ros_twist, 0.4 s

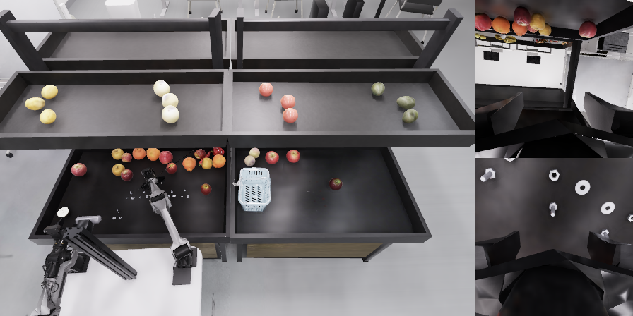R 502 -47 72, 23 9 -97, -44 90 -2, 85. L 182 312 276, 99 8 -15, -9 99 -9, 86. Camera -445 -565 1627, 60 -2 -80, -4 -100 0

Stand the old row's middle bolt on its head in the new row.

right_twist: {linear: {x: 0.001, y: -0.001, z: 0.000}, angular: {x: 0.01, y: -0.01, z: -0.01}}
right_gripper: {position: 0.086}
left_twist: {linear: {x: 0.000, y: 0.000, z: 0.000}, angular: {x: 0.00, y: 0.00, z: 0.00}}
left_gripper: {position: 0.086}
